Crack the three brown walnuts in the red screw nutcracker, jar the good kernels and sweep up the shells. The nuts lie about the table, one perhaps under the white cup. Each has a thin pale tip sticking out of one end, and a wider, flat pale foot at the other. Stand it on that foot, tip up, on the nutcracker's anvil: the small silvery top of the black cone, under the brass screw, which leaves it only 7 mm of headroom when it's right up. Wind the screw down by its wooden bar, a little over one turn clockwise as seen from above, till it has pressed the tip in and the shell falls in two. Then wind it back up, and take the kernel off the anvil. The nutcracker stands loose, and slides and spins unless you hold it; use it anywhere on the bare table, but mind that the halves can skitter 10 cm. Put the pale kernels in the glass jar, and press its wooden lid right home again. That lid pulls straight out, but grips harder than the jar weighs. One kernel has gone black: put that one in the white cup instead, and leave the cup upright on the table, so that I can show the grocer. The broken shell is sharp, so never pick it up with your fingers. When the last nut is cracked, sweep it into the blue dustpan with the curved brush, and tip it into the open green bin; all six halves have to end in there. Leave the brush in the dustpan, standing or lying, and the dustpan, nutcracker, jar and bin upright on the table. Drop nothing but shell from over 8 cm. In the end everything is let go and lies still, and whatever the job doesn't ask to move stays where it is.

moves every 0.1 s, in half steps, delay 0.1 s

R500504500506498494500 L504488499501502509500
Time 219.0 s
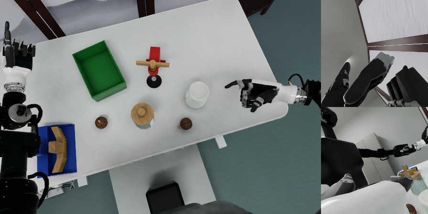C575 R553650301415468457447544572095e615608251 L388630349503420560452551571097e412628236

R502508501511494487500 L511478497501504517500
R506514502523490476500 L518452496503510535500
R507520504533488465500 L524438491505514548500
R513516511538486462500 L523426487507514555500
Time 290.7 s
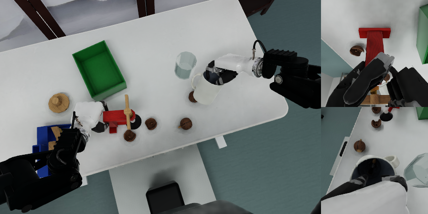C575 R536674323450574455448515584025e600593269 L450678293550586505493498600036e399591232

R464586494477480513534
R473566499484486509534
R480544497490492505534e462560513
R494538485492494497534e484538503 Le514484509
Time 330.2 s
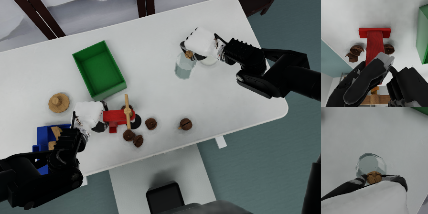C575 R520670348476597500432483572026e580589280 L450678293550587505493498600036e402586235

hold
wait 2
R498522499
R496544499
R497556495
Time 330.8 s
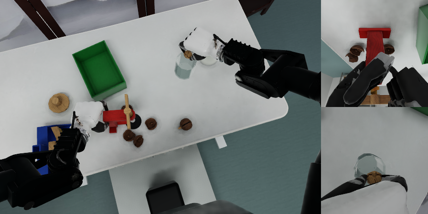C575 R519672349476597501432482571026e579590281 L450678293550587505493498600036e402586235

R501554496
R501534498498500499514
R501514496498500499514
R500502500500500500510
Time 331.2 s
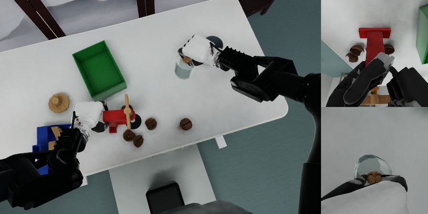C575 R519680348476597500432483571027e577596282 L450678293550587505493498600036e402586235

hold
hold
hold
hold
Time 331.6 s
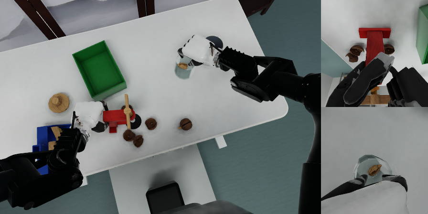C575 R519681348476597500432483571029e577596282 L450678293550587505493498600036e402586235

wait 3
R500482500
R500462500
R493450477501498496512
R484452453501494490512 Le514486509
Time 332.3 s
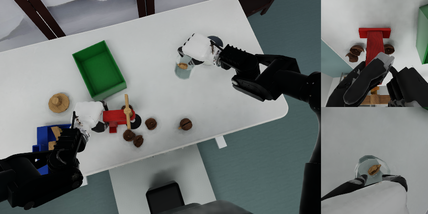C575 R519677347477597500432484571032e578592281 L450678293550587505493498600036e403586235

R476476414503488480520 Le518482510
R476498391507486473516
R483520374506482470511
R494532373504480468506
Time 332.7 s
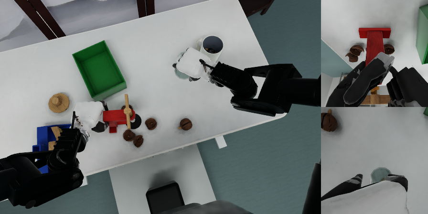C575 R516675329493600502425494566051e578582280 L450678293550587505493498600036e405584236

R501540372503480465506e470496507
R499540371503478465505e458512511 Le515488507
R502542380502482469506 Le516486508
R503538398494480473505
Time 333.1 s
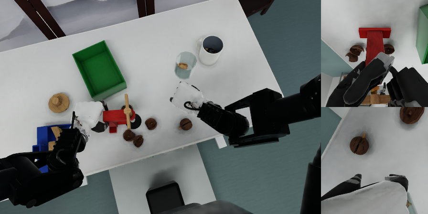C575 R517684301520598507417513554056e567580280 L450678293550587505493498600036e406583237

R500520443503490486500
R496506480506498496500e261430439
R482496484511494497500e264448423
R480494477513486492500e314480421
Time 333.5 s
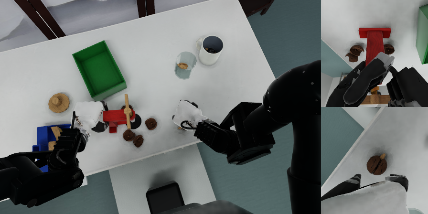C575 R519688293526597503418520554057e549576279 L450678293550587505493498600036e407582237

R482498479507486492500 Le509492505
R497502491501494496500 Le509492505
hold
hold
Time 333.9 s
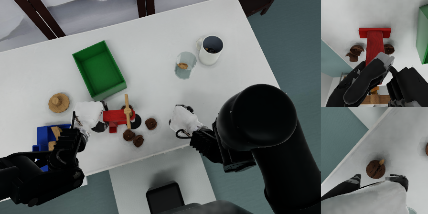C575 R517688290529595509416521550057e528574270 L450678293550587505493498600036e407581237

L500474500
L500446500
L508426509
L516416522508502496490
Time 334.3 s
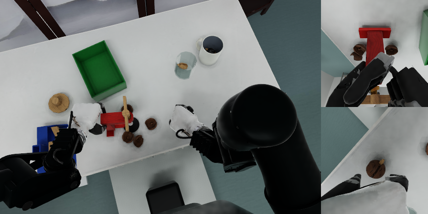C575 R517688290529595509416521549057e528574270 L449674291548588502492502600036e407577236

L555442544508524496490e530464504
L597466564508542496490e552488534
L621478574507550498490
L623486573505552497490
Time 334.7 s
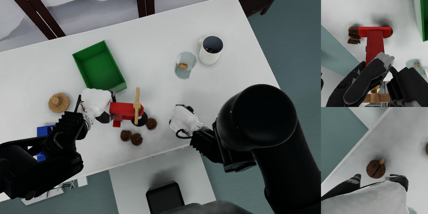C575 R517688290529595509416521549057e528574270 L464666301549587491516501599036e414574238

L602502560505544497490
L583512547505532497490
L549534525503516497490
L526544511503506497490
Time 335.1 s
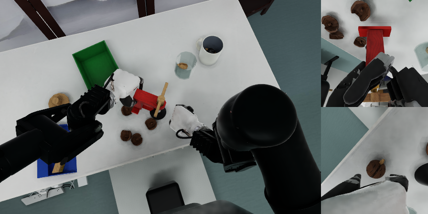C575 R517688290529595509416521549057e528574270 L478669309545587481538500593036e423580245

L509544503
L513532504
L513516506
L511510499e491520501
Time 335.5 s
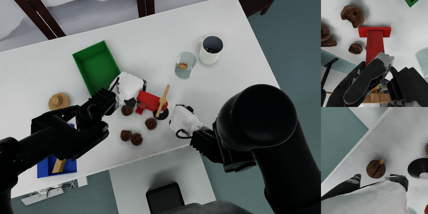C575 R517688290529595509416521549057e528574270 L479677311545587482538499592037e425586248

L511504497e490514499
L506504496
L506502496
L506502496
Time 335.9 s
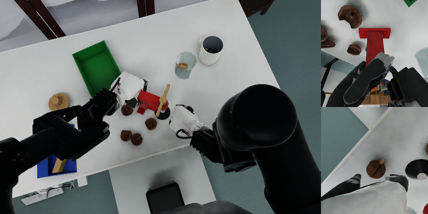C575 R517688290529595509416521549057e529575271 L479678311546587482539498592037e424588248

L506502496
L506502496
L506502496
L506502496
L506502496
L506502496
L506502496
L506502496
L506502496
R502516501495502503500 L506502496
R506532502490502505500 L506502496
R508538503492502504500e544536538 L506502496
R508538503e530538529 L506502496
R509528503 L506502496
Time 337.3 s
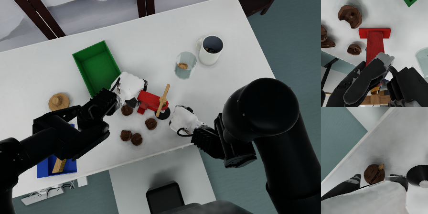C575 R518694291527596505415521549057e532579274 L479678311546587482539498592037e424588248

R503518499 L506502496
R500508500500502500466 L506502496
R500504500500502500466 L506502496
R501502503502500501486 L506502496
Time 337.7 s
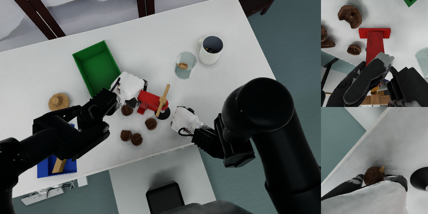C575 R518696291527596504416521549043e533582276 L479678311546587482539498592037e424588248

R500500500500500500486 L506502496
R501500498500500500486e502502501 L506502496
L506502496
L506502496
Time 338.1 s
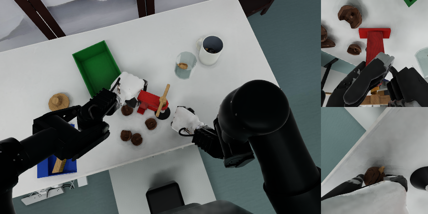C575 R518696291526596505415521549043e532582275 L479678311546587482539498592037e424588248

L506502496
L506502496
L506502496
L506502496
L506502496
L506502496
L506502496
L506502496
L506502496
L506502496
L506502496
L506502496
R499478502499500502490 L506502496
R497456503498502506490 L506502496
R490460516494508525490e584472526 L506502496
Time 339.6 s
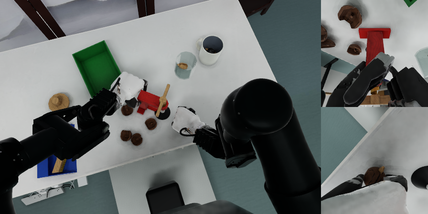C575 R519694290526597504415521549043e535581276 L479678311546587482539498592037e424588248

R486478523487514544490e625502544 L506502496
R499492529481524551490 L506502496
R497498527480522552490 L506502496
R495500528482522555490e688576506 L506502496
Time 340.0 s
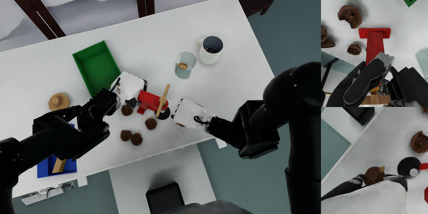C575 R514689293495600493416500554043e556582280 L479678311546587482539498592037e424588248

R512504534480526552490e686594480 L506502496
R523512533479526550490 L506502496
R523518527478524547490 L506502496
R519522519478524547490 L506502496
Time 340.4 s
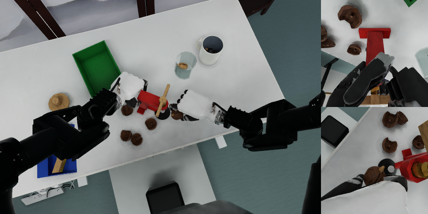C575 R509686300453587483429474565043e587599277 L479678311546587482539498592037e424588248

R519526513475522549490e567618425 L506502496
R517532506473520548490 L506502496
R508534503473518548490 L506502496
R496524501479514544490 L506502496
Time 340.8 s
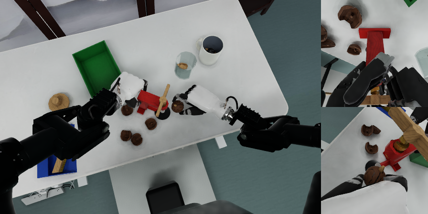C575 R510686306421559482453461579043e599621265 L479678311546587482539498592037e424588248

R492518499483512539490 L506502496
R490512499489508528490e484566453 L506502496
R491512495492504516490e489550458 L506502496
R497516489492502506490 L506502496
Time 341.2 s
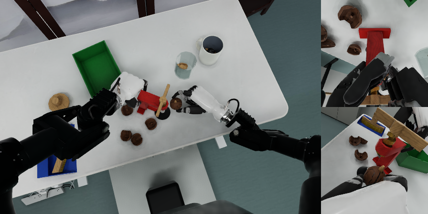C575 R509688308408535484470459586043e596635256 L479678311546587482539498592037e424588248

R498506493 L506502496
L506502496
L506502496
L506502496
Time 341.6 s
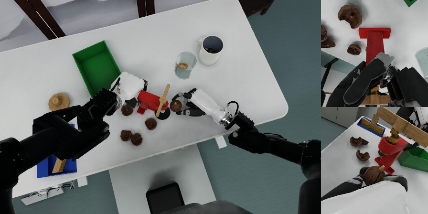C575 R509688307407534484470460587043e594638254 L479678311546587482539498592037e424588248

L506502496
L506502496
L506502496
L506502496
L506502496
L506502496
L506502496
L506502496
R479502495501500503490 L506502496
R454504491503500505490 L506502496
R441502489 L506502496
R441502487e473530487 L506502496
R461498491e484526480 L506502496
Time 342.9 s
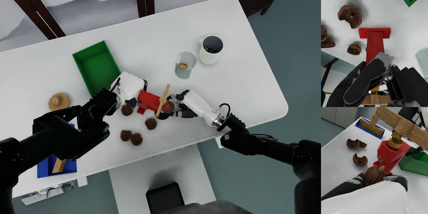C575 R501689306407533484471458586043e591641255 L479678311546587482539498592037e424588248

R483508488 L506502496
R496510494 L506502496
R498510499 L506502496
R500508500e496514482 L506502496
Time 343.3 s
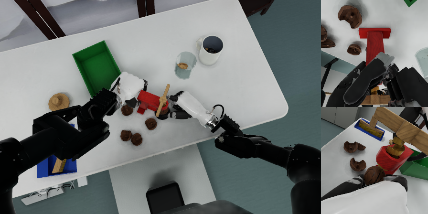C575 R497689305407533484471458586043e589644252 L479678311546587482539498592037e424588248

Re498512482 L506502496
R501510492498500499523 L506502496
R499506496500500500523 L506502496
R501504498500500500514 L506502496
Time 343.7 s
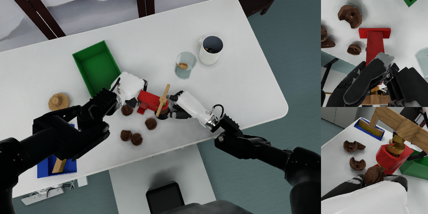C575 R497690305407532484471458586050e588645250 L479678311546587482539498592037e424588248

R502502501500500500505 L506502496
L506502496
L506502496
L506502496
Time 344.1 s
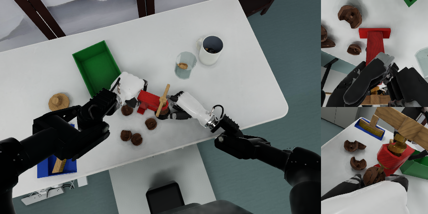C575 R497690304407532484471458586057e589645250 L479678311546587482539498592037e424588248

L506502496
L506502496
L506502496
L506502496
L506502496
L506502496
L506502496
L506502496
L506502496
L506502496
L506502496
L506502496
L506502496
R518500504 L506502496
R536500506 L506502496
R552492515496502492505 L506502496
R555482518492502485505e553468493 L506502496
R527450526486498468510e568430518 L506502496
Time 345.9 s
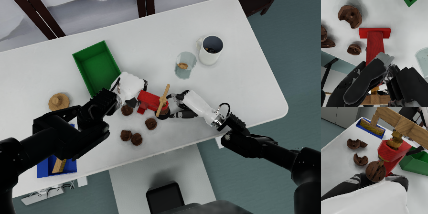C575 R505687307408536483469461587058e594639252 L479678311546587482539498592037e424588248

R500430525476496452509 L506502496
R486400535480492447512 L506502496
R485394539482494447509 L506502496
R480394540483494450512 L506502496
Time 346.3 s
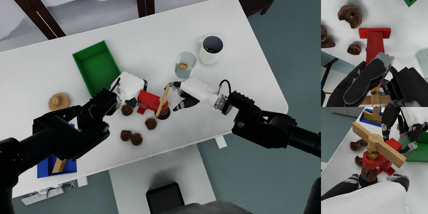C575 R504677311425560472459492591069e601625260 L479678311546587482539498592037e424588248

R477394539483492450510 L506502496
R473404518482492452512 L506502496
R471412499484492454509 L506502496
R475444460486492461510 L506502496
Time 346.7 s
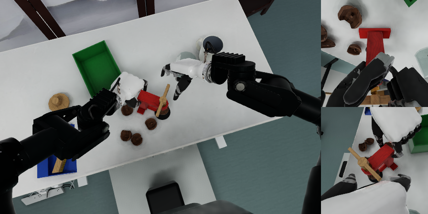C575 R501661314453576456459525588082e591607274 L479678311546587482539498592037e424588248

R481464437490494467508e435324525 L506502496
R488458460500496481507e450364504 L506502496
R480454483507496492505 L506502496
R491484489 L506502496
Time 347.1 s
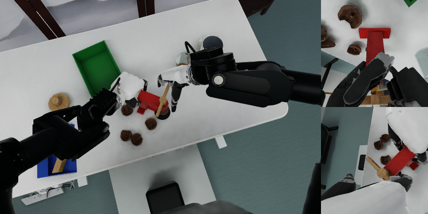C575 R499655303471580447464542583089e579583279 L479678311546587482539498592037e424588248

R497494497 L506502496
L506502496
L506502496
L506502496
L506502496
L506502496
L506502496
L506502496
L506502496
L506502496
L506502496
L506502496
R500530500 L506502496
R500558500 L506502496
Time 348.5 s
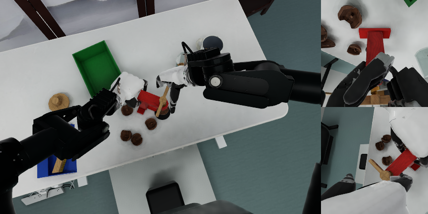C575 R499656304471581449464540584090e578581279 L479678311546587482539498592037e424588248

R527544496 L506502496
R551514500e530476485 L506502496
R560502491e540460475 L506502496
R549490480 L506502496
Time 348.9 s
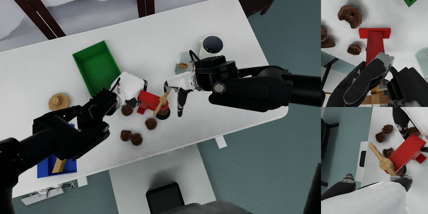C575 R506663302473580447464543583090e581582278 L479678311546587482539498592037e424588248

R538494462 L506502496
R532500449 L506502496
R511502442e507470485 L506502496
R494504441e485466495 L506502496
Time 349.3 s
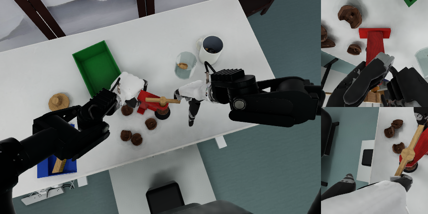C575 R514664291472580447465543583090e587577274 L479678311546587482539498592037e424588248

R462492449504496501500 L506502496
R452498454 L506502496
R441504470 L506502496
R436506483e421478516 L506502496
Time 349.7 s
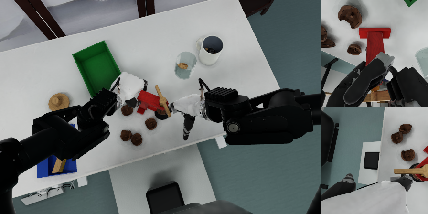C575 R506663283472581448464541584090e580573276 L479678311546587482539498592037e424588248

R437506506e418474511 L506502496
R434496526504494501500 L506502496
R450500542 L506502496
R462504551 L506502496
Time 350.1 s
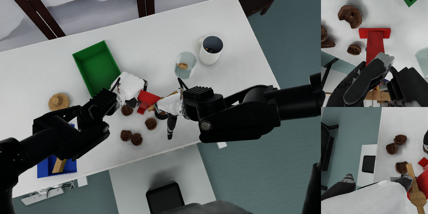C575 R495664287473581448463542583090e568571278 L479678311546587482539498592037e424588248

R484504560e469490498 L506502496
R502504564e479486495 L506502496
R522498560 L506502496
R537498553 L506502496
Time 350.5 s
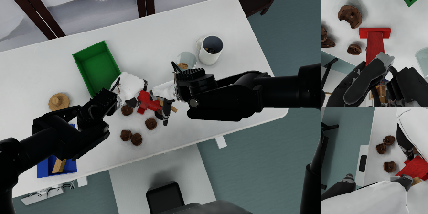C575 R494665298473580447462542582090e565571278 L479678311546587482539498592037e424588248

R555502537 L506502496
R564502524 L506502496
R564502498 L506502496
R561504481 L506502496
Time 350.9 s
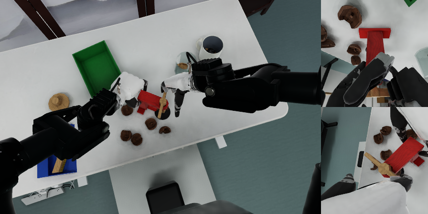C575 R504666302472580447462541583090e571571277 L479678311546587482539498592037e424588248

R536502487 L506502496
R513500498 L506502496
L506502496
L506502496
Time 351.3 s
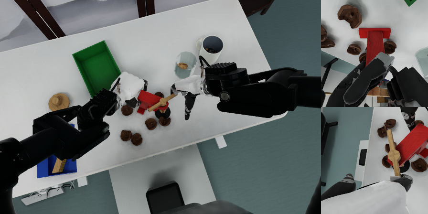C575 R510666300472580448463541583090e577570275 L479678311546587483539498592037e424588248

L506502496
L506502496
L506502496
L506502496
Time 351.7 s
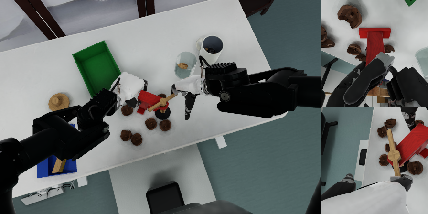C575 R510666300472581448463541583090e577570275 L479678311546587483539498592037e424588248

L506502496
L506502496
L506502496
L506502496
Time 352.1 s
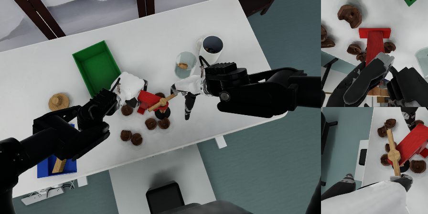C575 R510666300472581448463541583090e577570275 L479678311546587483539498592037e424588248

L506502496
L506502496
L506502496
R479500512 L506502496
R456500523 L506502496
R441502514 L506502496
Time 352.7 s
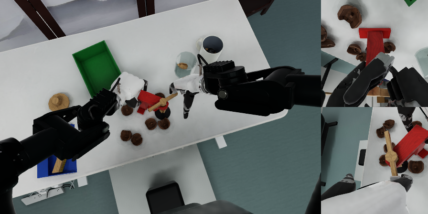C575 R506665303472581448463541583090e574570276 L479678311546587483539498592037e424588248

R439504499 L506502496
R442504478 L506502496
R446504465 L506502496
R462502449 L506502496
